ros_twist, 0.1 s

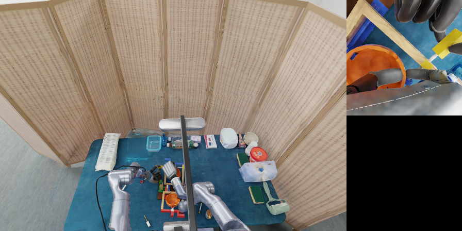R 492 23 86, 38 -2 -92, 72 63 28, 2, tips -8 104 106, -23 119 131, -28 81 85, -45 83 78, -63 85 73. L 515 93 86, 85 -52 -7, -9 0 -100, 14, tips -6 95 114, 14 114 144, 16 84 79, 34 90 74, 51 88 66. Camera -97 30 1247, 69 -3 -72, -4 -100 0

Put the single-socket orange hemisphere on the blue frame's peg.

right_twist: {linear: {x: 0.000, y: 0.000, z: 0.000}, angular: {x: 0.00, y: 0.00, z: 0.00}}
right_gripper: {position: 0.000}
right_thumb: {thumb_x: 0.000, thumb_y: 0.000, thumb_z: 0.000}
right_index: {index_x: 0.000, index_y: 0.000, index_z: 0.000}
right_middle: {middle_x: 0.000, middle_y: 0.000, middle_z: 0.000}
right_ring: {ring_x: 0.000, ring_y: 0.000, ring_z: 0.000}
right_little: {little_x: 0.000, little_y: 0.000, little_z: 0.000}
left_twist: {linear: {x: -0.001, y: -0.014, z: 0.000}, angular: {x: 0.00, y: 0.00, z: 0.00}}
left_gripper: {position: 0.000}
left_thumb: {thumb_x: 0.000, thumb_y: 0.000, thumb_z: 0.000}
left_index: {index_x: 0.000, index_y: 0.000, index_z: 0.000}
left_middle: {middle_x: 0.000, middle_y: 0.000, middle_z: 0.000}
left_ring: {ring_x: 0.000, ring_y: 0.000, ring_z: 0.000}
left_little: {little_x: 0.000, little_y: 0.000, little_z: 0.000}
